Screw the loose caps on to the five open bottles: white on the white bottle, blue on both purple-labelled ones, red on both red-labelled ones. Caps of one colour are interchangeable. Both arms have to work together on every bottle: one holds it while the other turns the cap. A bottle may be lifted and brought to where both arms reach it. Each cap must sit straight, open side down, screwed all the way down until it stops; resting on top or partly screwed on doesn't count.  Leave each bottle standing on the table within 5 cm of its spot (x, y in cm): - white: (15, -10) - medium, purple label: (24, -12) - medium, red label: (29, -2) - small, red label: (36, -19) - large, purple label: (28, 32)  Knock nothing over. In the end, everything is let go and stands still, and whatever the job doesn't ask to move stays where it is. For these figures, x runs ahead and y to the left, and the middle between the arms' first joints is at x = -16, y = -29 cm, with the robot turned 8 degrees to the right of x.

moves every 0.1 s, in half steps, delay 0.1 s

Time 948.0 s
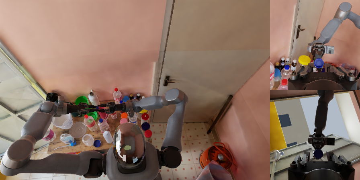C556 R428742374409465477526409532044e563710375 L429743376590539521532475409029e370673279

R500502500500500500467
R500500500500500500467
R500500500500500500477
R500500500500500500484
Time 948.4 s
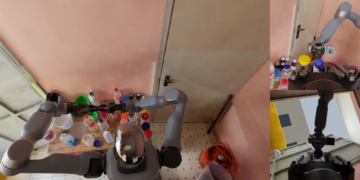C556 R428742374409465477527409532029e563710375 L429743376590539521532475409029e370673279

R500500500500500500484
R500500500500500500484
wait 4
L498500499503502499540
L496500498503502499540
L471492491500500500540
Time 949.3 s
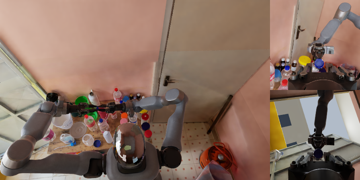C556 R428742374409465477527409532029e563710375 L429743376590539521532476408045e370674279

L448484485499498502540
R500500500512500497490 L432494486501492503534e486524458
R500498500526500492490 L431506484501488503522e483530450
R501490507532500493490 L435516483502484501509
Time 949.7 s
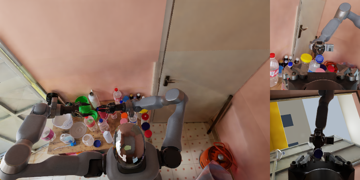C556 R428743374408469475525407527029e563709375 L419742373589540524535476409097e369676274

R502490505532500493490e514470489 L436522482503482503500
R501494507530502492490e515470487 L437528480503482503500
R502488505532500493490 L438530481503482503500e506508459
R499488502532500493490 L438530481503480503500e505508460
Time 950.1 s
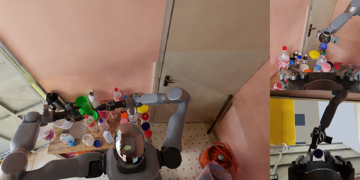C556 R428742375407481469519402505029e565702373 L405746370584541536547479414102e369677266

R499490506532502493490 L438528481504480502500
R501494503531500490490 L439530479503482503500
R501492503530500492490 L437530480503480503500
R501492503532500493490 L436528482503480503500
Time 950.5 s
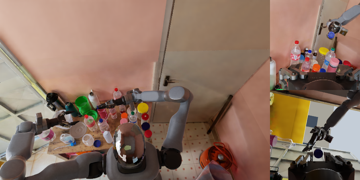C556 R428741375406494466512402482029e566694369 L392752366577541548559482421102e371678259

R501494503532500493490 L437528480502480505500
R501490503532500493490 L437528480502480505500
R501492503530500492490 L435528479503480503500e502510477
R501492503530500492490 L434530481503482503500e498514479
